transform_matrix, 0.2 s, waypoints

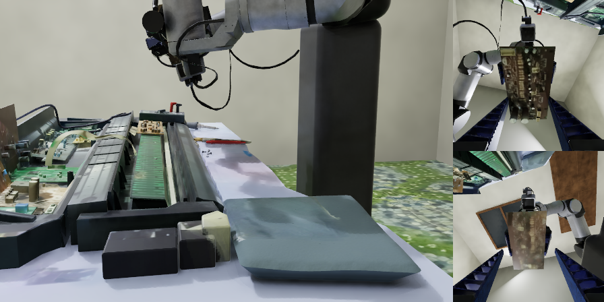R 287 -89 282, 0 100 0, -96 0 26, 89. L 296 -53 304, -1 -100 -4, 97 0 -26, 69. Camera 354 1136 259, -14 -97 -20, -99 14 0
right matrix: -0.263 -0.965 -0.001 0.287 0.000 -0.001 1.000 -0.089 -0.965 0.263 0.000 0.282; gripper: 0.089
left matrix: -0.260 0.966 -0.010 0.296 0.038 0.000 -0.999 -0.053 -0.965 -0.260 -0.037 0.304; gripper: 0.069

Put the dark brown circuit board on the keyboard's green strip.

right matrix: -0.263 -0.965 0.002 0.287 0.000 0.002 1.000 -0.108 -0.965 0.263 0.000 0.283; gripper: 0.091
left matrix: -0.214 0.977 -0.003 0.306 0.271 0.057 -0.961 -0.038 -0.938 -0.207 -0.277 0.277; gripper: 0.028
